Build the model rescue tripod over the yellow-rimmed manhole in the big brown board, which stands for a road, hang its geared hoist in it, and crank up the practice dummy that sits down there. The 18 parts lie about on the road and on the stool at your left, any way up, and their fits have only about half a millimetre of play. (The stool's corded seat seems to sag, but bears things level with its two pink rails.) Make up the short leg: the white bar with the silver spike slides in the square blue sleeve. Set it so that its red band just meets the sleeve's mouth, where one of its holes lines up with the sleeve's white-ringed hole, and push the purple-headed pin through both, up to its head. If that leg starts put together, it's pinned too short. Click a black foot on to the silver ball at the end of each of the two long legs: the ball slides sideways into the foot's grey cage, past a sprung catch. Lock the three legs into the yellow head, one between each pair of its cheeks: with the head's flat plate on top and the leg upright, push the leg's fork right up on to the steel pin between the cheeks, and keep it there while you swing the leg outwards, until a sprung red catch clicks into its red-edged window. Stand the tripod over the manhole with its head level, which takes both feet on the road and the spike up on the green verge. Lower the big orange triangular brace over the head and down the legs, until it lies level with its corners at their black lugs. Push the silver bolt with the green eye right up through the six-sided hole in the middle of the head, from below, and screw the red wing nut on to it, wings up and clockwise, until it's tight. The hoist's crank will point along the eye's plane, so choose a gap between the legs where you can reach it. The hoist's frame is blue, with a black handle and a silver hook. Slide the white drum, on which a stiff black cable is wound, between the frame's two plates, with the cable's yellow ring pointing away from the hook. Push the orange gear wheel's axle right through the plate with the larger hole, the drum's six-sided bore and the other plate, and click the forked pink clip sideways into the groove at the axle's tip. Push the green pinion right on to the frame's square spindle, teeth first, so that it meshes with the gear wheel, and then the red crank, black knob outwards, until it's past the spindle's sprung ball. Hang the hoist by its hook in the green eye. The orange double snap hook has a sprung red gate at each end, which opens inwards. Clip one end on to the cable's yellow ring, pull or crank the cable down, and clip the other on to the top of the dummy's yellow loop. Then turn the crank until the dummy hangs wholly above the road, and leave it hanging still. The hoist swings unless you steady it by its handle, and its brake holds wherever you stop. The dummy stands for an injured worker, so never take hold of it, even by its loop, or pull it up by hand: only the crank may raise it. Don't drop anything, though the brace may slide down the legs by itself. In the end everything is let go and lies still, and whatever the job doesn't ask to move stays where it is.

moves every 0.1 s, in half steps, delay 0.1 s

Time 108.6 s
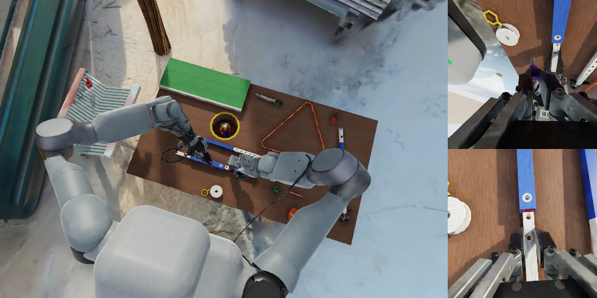C576 R509845315452587513528501596014e578698284 L492821314546574451553521582010e381733315

L516524509518532499490
L518524509518532499490
L516526509518532499490e558476539
L516526509518532499490e560466541
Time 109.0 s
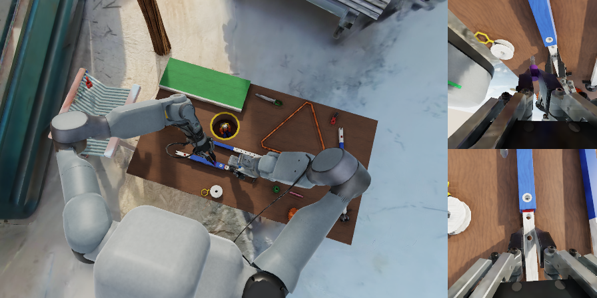C576 R509845315452587513528501596014e578698284 L495825315537579451570512571010e389732320

L506516510510518502490
L506514510508516502490
L508516508510520500490
L514514505512520499490e543466526
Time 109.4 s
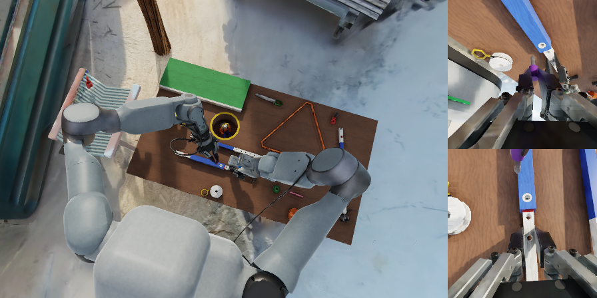C576 R509845315452587513528501596014e578698284 L498829316529583453581506559010e398727326

L506508504506510500490e533456525
L500508508506510502490
L500512508506510502490
L506510502506512500490
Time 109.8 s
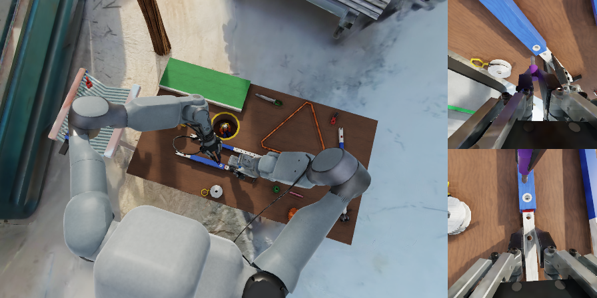C576 R509845315452587513528501596014e578698284 L499831317525585454585503553010e404721329

L504508504506512500490e533462517
L506508504506510500490e539454520
L502508510508510502490
L498506506504504500490
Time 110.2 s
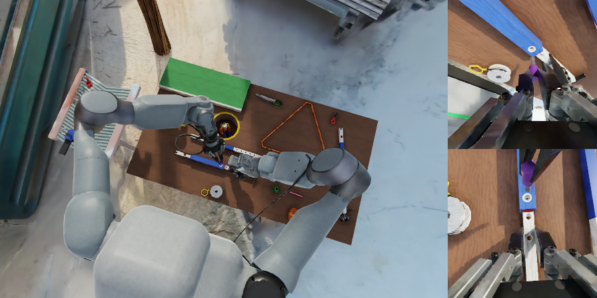C576 R509845315452587513528501596014e578698284 L500832317522587456588501547010e409718331

hold
Le504492502
Le506492504
hold
